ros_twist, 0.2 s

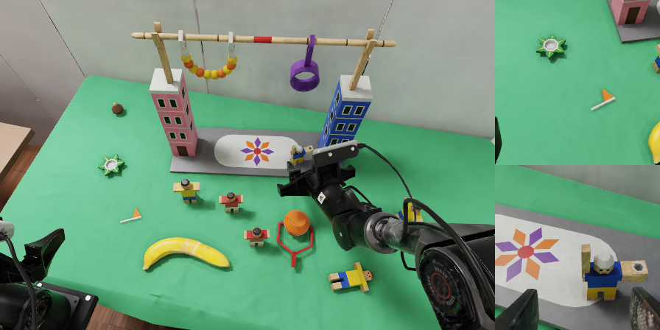R 398 -108 97, 76 42 -49, 48 -88 0, 53. L 99 302 240, 80 -1 -61, 2 -100 4, 100. Camera 10 -66 724, 49 11 -86, 21 -98 0

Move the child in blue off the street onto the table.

right_twist: {linear: {x: 0.024, y: -0.015, z: -0.004}, angular: {x: -0.02, y: 0.03, z: 0.03}}
right_gripper: {position: 0.053}
left_twist: {linear: {x: 0.000, y: 0.000, z: 0.000}, angular: {x: 0.00, y: 0.00, z: 0.00}}
left_gripper: {position: 0.100}
